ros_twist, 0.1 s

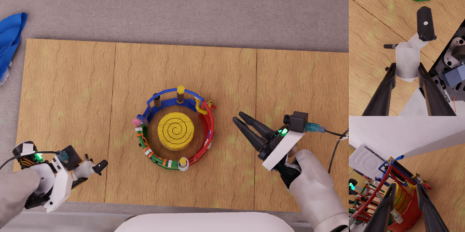R 303 -111 112, 71 71 -3, 48 -51 -72, 26. L 204 210 94, 21 -52 -83, -84 -53 12, 27. Camera 141 26 1058, 18 0 -98, -3 -100 0

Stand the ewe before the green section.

right_twist: {linear: {x: 0.000, y: 0.000, z: 0.000}, angular: {x: 0.00, y: 0.00, z: 0.00}}
right_gripper: {position: 0.026}
left_twist: {linear: {x: -0.046, y: -0.051, z: -0.001}, angular: {x: -0.24, y: 0.33, z: 0.22}}
left_gripper: {position: 0.000}
